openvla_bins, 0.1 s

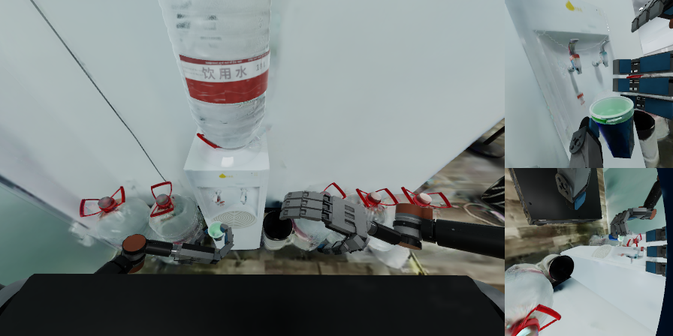R 209 231 608, -34 55 76, 59 75 -29, 139, tips -102 -34 150, -161 -197 129, -134 -218 126, -104 -235 124. L -163 268 742, 16 -72 68, 97 -1 -24, 44, tips -100 59 139, -112 135 142, -70 126 131, -41 137 124. Base. Head 0 48. Camera 1291, 0 -67 -74

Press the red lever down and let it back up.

111 128 128 128 128 128 252 128 128 128 128 128 128 128 128 128 128 128 128 130 120 136 128 128 128 74 128 128 128 128 128 128 128 128 128 128 128 128 128 128 128 128 128
